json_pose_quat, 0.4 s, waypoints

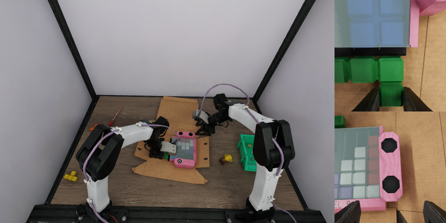R 396 -116 103, 8 62 -78, 99 -14 -1, 55. L 277 74 27, -2 -23 -97, -100 8 0, 20. Camera -130 48 804, 68 0 -73, 2 -100 1
{"right": {"position": [0.396, -0.116, 0.103], "rotation": [0.218, -0.712, -0.620, -0.245], "gripper": 0.055}, "left": {"position": [0.277, 0.074, 0.027], "rotation": [0.087, 0.674, -0.729, 0.080], "gripper": 0.020}}

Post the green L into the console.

{"right": {"rotation": [0.218, -0.713, -0.620, -0.245], "gripper": 0.056}, "left": {"position": [0.276, 0.072, 0.027], "rotation": [0.094, 0.674, -0.729, 0.078], "gripper": 0.014}}
